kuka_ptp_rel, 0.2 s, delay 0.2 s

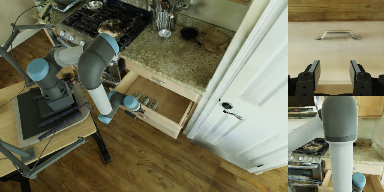R joints -233 -28 115 -179 -71 98, 476 -268 -150, 28 17 -94, -50 86 1, 38. Camera 230 -829 1017, 24 48 -84, 88 -47 -1

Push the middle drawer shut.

PTP_REL {A1 1.49, A2 1.40, A3 -1.78, A4 -0.15, A5 -0.08, A6 1.57}
GRIP(38.0)
